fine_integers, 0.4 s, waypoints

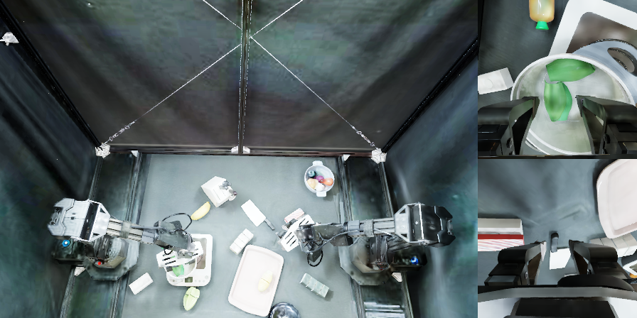R 79 -156 56, 21 39 -89, -69 71 15, 30. L -49 215 60, -10 24 -97, 37 -89 -26, 46. Camera -228 13 1254, 45 -1 -89, 2 -100 1
7911,-15593,5568,-9955,25717,4238,3012,-4943,21538,6043,-28302,-5585,780,4579

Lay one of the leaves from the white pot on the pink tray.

7911,-15587,5568,-9965,25721,4229,2956,-4954,21709,4867,-28260,-5546,763,4808
